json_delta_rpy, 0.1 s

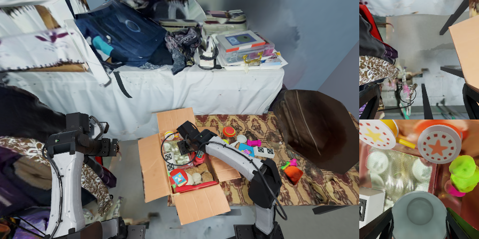R 370 11 151, 44 21 -87, 39 -92 -2, 60. L 276 356 294, 45 0 -89, 0 -100 0, 98. Camera -67 44 882, 65 0 -76, -1 -100 0

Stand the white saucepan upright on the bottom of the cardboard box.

{"right": {"position": {"x": 0.3, "y": 0.2, "z": -0.8}, "rotation": {"roll": -0.1, "pitch": 0.0, "yaw": 0.0}, "grip": 0.54}}
